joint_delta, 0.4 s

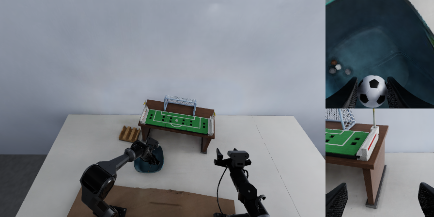R joints 8 44 -19 82 -4 -79, 282 -269 270, 93 7 -36, 7 -100 -1, 80. L joints -21 96 -55 1 40 -2, 298 132 77, 20 -9 -97, -46 -89 -1, 34. Camera -93 33 987, 66 4 -75, 7 -100 1

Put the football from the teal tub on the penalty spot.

R507496499501489499501 L462421372496538506466
